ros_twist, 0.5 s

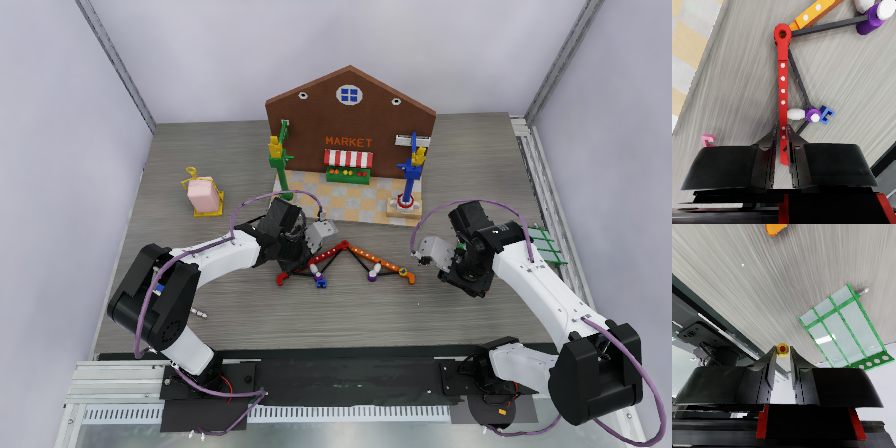R 175 -280 88, 11 4 -99, 90 -43 8, 19. L 271 103 24, 25 -48 -84, -89 -46 0, 12. Camera -162 7 966, 50 1 -87, -1 -100 -2

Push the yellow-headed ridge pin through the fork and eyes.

right_twist: {linear: {x: 0.079, y: 0.117, z: 0.003}, angular: {x: 0.60, y: -0.33, z: -0.06}}
right_gripper: {position: 0.000}
left_twist: {linear: {x: 0.000, y: 0.000, z: 0.000}, angular: {x: 0.00, y: 0.00, z: 0.00}}
left_gripper: {position: 0.000}
